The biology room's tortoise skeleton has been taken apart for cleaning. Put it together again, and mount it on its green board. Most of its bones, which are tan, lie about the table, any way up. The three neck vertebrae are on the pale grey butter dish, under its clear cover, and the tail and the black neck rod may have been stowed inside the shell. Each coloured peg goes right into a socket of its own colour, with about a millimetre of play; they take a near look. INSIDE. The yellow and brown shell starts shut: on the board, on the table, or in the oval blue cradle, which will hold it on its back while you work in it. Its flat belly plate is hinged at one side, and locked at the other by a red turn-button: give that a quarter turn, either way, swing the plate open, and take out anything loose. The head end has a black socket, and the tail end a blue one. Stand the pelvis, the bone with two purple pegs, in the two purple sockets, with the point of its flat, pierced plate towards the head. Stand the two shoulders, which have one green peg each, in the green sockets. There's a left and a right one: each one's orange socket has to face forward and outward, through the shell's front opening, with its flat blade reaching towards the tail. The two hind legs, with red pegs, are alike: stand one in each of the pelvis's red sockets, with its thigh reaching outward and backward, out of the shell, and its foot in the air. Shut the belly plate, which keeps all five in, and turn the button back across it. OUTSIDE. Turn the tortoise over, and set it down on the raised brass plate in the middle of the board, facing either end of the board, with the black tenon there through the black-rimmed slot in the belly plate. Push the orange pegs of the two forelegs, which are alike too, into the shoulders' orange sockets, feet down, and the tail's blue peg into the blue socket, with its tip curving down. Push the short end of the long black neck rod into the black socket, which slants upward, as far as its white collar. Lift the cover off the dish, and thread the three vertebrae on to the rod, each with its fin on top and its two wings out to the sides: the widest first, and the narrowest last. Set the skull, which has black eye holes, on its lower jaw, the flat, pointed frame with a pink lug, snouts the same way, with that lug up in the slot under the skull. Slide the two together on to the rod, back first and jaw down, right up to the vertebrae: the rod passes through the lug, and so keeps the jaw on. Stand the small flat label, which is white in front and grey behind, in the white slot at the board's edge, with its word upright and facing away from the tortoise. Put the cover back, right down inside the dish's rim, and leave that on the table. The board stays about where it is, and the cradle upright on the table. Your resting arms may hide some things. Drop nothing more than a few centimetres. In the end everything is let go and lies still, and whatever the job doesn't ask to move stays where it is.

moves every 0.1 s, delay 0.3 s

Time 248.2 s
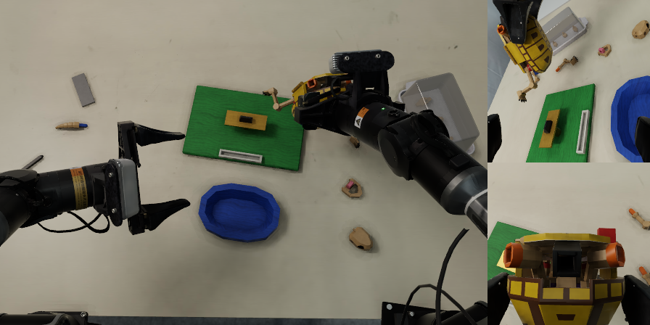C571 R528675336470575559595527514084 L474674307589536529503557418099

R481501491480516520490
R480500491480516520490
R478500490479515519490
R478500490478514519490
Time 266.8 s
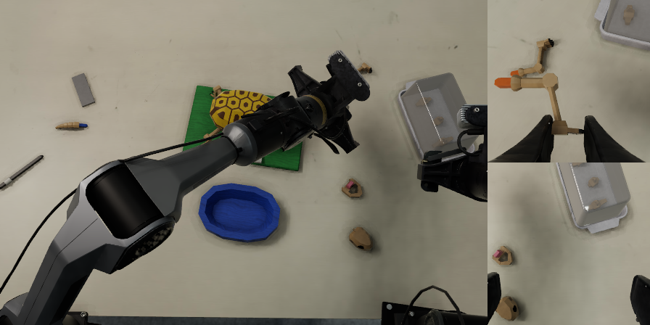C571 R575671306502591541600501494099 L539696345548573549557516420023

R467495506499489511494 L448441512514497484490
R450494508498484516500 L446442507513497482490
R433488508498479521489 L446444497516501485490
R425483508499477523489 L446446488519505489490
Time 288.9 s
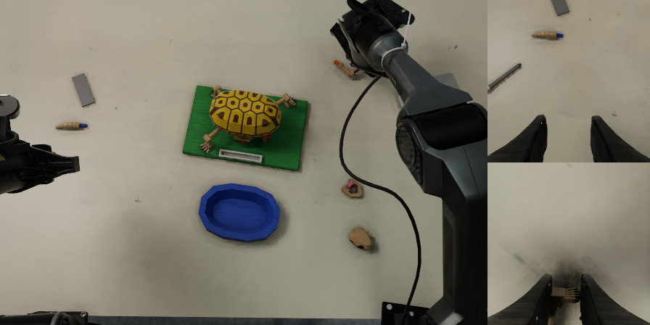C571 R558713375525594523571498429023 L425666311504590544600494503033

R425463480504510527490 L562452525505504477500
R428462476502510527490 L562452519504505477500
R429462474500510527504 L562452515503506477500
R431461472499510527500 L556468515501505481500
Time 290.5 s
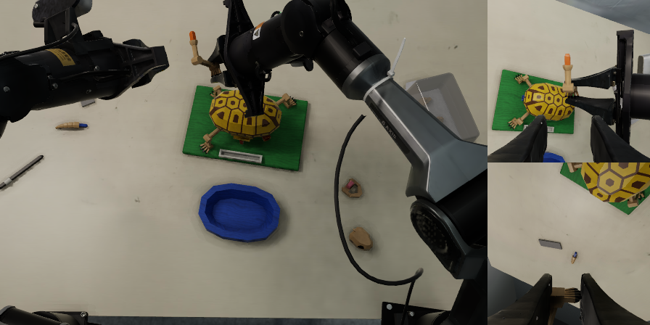C571 R484662342442579520516535408023 L469638332550569553584446490033

R494491493498501504490
R496494496499501503490
R497495496499501502504
R497495496
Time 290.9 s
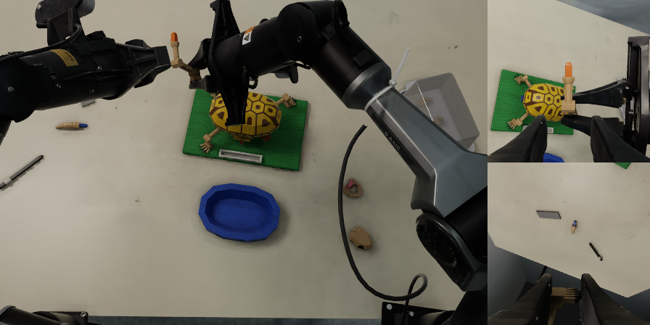C571 R478657337435574517511531406023 L469638332550569553584446490033

R497495496500501502490
R498495497
R498497498500501502504
R499499499
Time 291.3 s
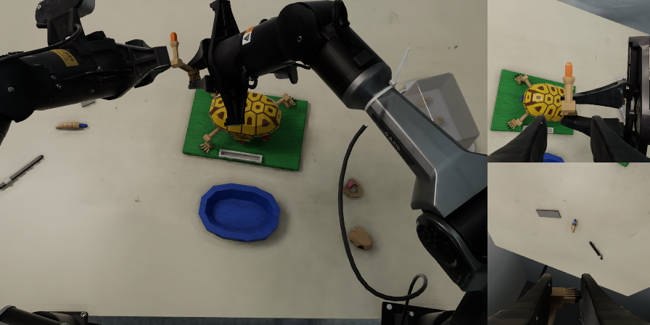C571 R478656337435574517511531406023 L469639332550569553584446490033

R499500500500500500490
hold
R500500500500500500504
hold
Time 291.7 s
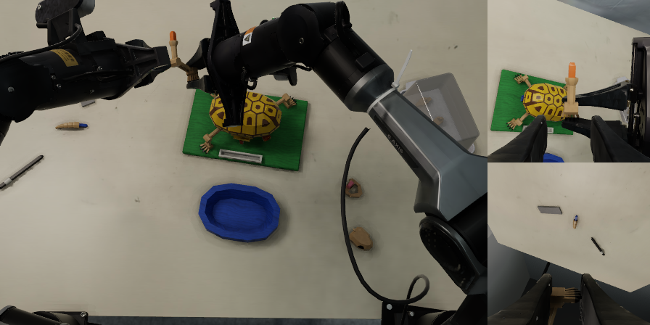C571 R478655336434573517509531405023 L469639332550569553584446490033

R500500501500500500490
L503504503
R500500500500500500504 L506508507500500499500
L510512510
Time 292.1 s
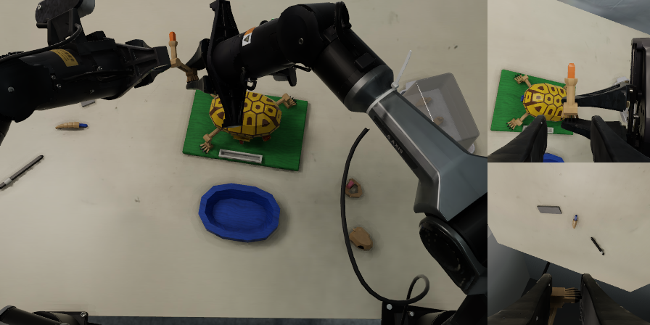C571 R478655336433573517509531405023 L469639332550569553584446490033

R500500500500500500490 L512515512501500498500
L513514512
R500500500500500500504 L512512511
L508506507
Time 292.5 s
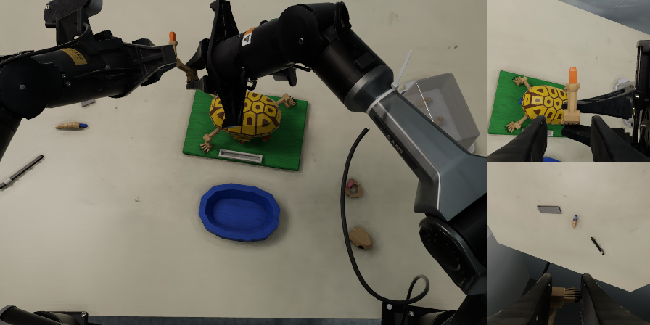C571 R478655336433573517509531405023 L470641334550569553584446491033

R500500500500500500490 L504502503
hold
R500500500500500500504
L501499500501501500474
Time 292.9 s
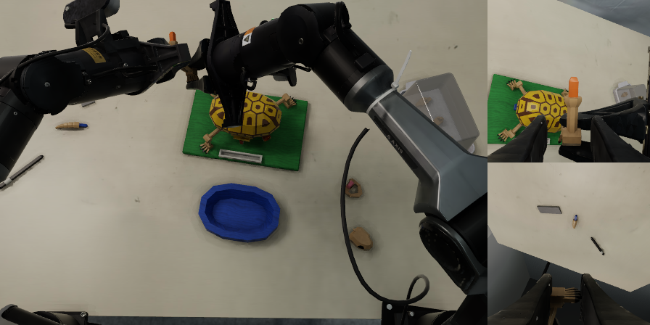C571 R478655336433573517509531405023 L474645338551568553583445491033

R500500500500500500490 L501499500501501500474
L501499500501501500487
R500500500500500500504 L500499500501500500495
L500499500501500500495
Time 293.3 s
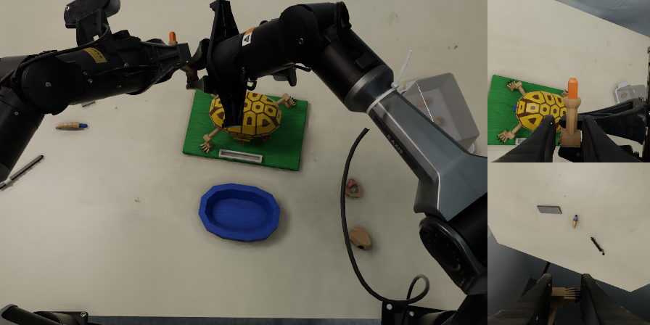C571 R478655336434573517509531405023 L474645338551567553583445491017

R500499500500500500490 L500500500500500500495
hold
R500500500500500500504
hold
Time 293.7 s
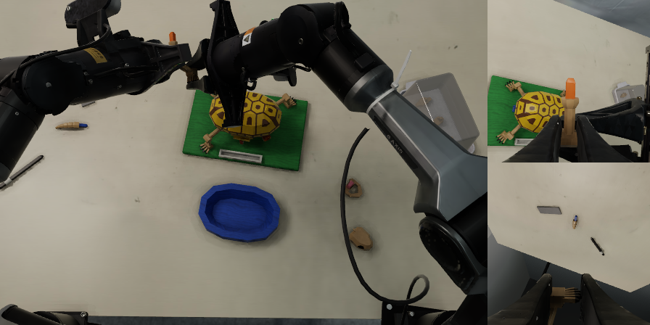C571 R478655336434573517509531405023 L474645338551567553583444490013

R500500500500500500490
R500500500500500500514
R500500500500500500510
R500500500500500500506
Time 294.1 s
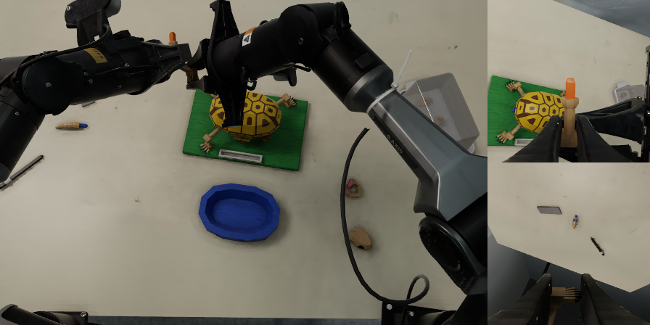C571 R478655336434573517509531405023 L474645338551567553583445490013

hold
hold
hold
R504496499
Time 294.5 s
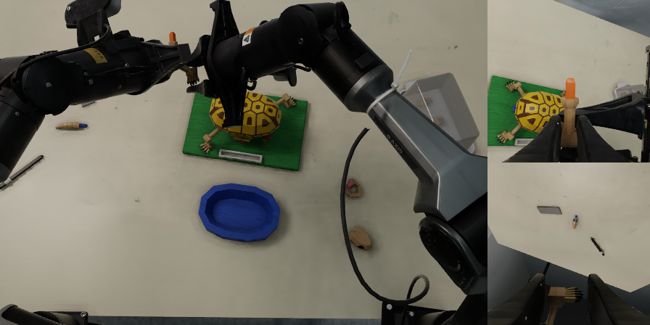C571 R478655336434573517509531405033 L474646338551567553583445490013

R508492498
R515484495
R522478494
R521481494
R517485495
R510493497
R506498499
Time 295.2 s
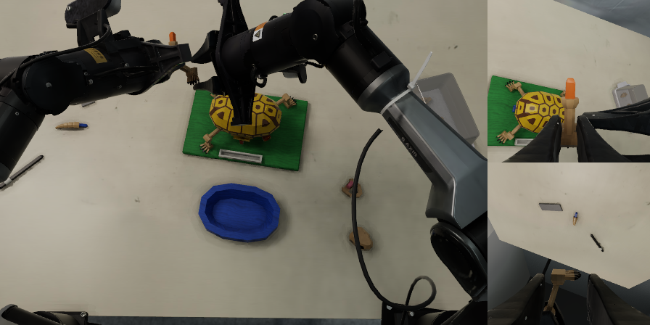C571 R481650335433572518509531405033 L474646338551567553583445490013

R504500500
R503500500
R502500500
hold
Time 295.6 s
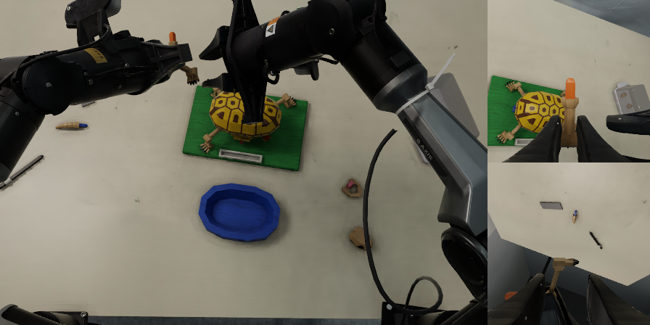C571 R484647334433572518509531405033 L474646338551567553583445490013

hold
hold
R507501502503499498500
R514502503505498496500
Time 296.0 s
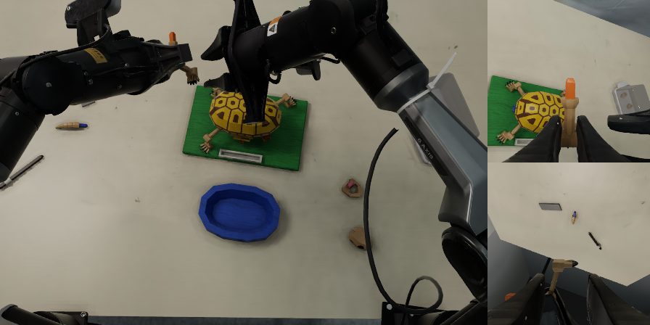C571 R485647334433573517509531405033 L474646338551567553583445490013

R533506505512494491500
R548511506517491486500
R564515505522488481500 L506504499497500500490
R572517504524486478500 L512508498494500501490
R575518500524483475500 L528521495486499503490
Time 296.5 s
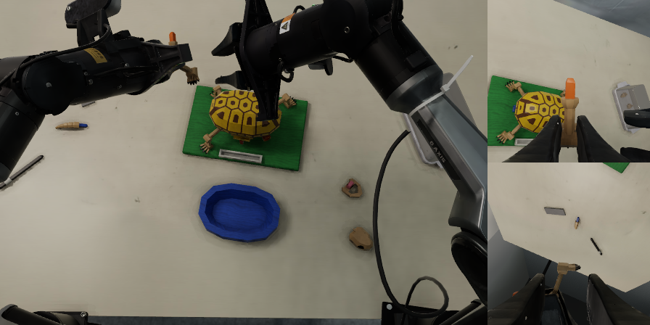C571 R488646335435573520511535407033 L474646338551567553583445490013

R575519497523482474500 L540532491478498505490
R574520491521481472500 L549544486474494509490
R574522487520480471500 L552551482472490513490
R572523482517478470500 L551554479476484517490
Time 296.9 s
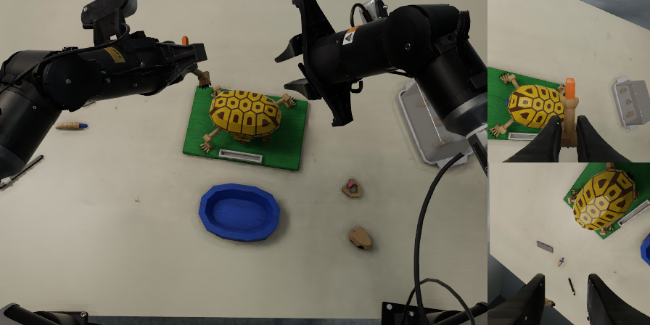C571 R514650335449581530536552423033 L481649337550572548583445495013

R572524479516478469500 L548555478480481519490
R569525474513477468500 L542558477487478520490
R567527470511476468500 L538560478492477520490
R563528466507475468500 L528565481497480517490
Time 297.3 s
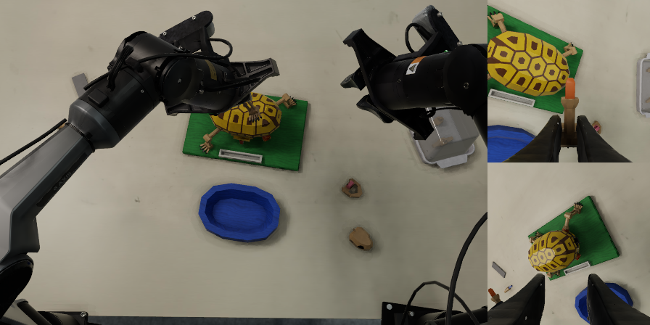C571 R538656329466586538566550444033 L499665331535589529589459518013

R560529463505474467500 L519569483500484514490
R550526465502476471500 L509564487502489511490
R542524469501479474500 L504557491503492508490
R529518479500484482500 L498539500502495505490
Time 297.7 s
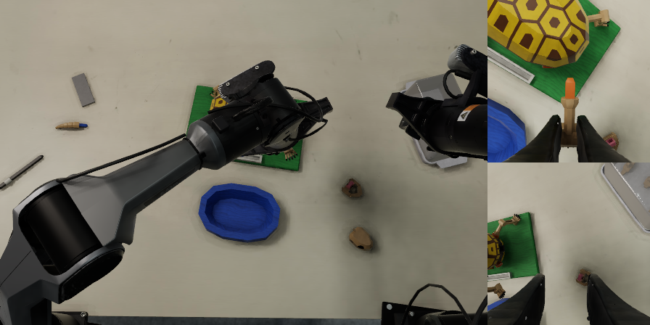C571 R560663318485590541591529469033 L513686323510596525589480541013

R520514486500489487500 L494524507502497502490
R510508494500493492500 L494510508
R505505498500496495500 L495504506
R503504500500498497500 L495502505
